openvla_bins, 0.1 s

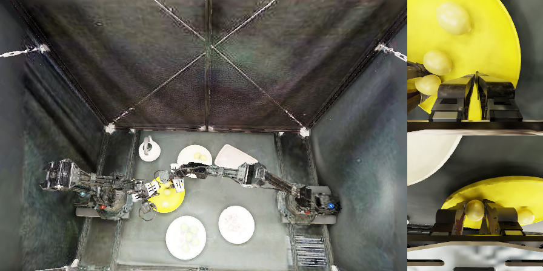R -185 264 1247, -57 52 64, 28 85 -44, 27. L -252 309 1229, 35 37 86, -86 50 13, 0. Camera 1252, 0 -45 -89

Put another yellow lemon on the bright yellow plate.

128 128 129 127 128 128 0 128 128 128 128 128 129 0
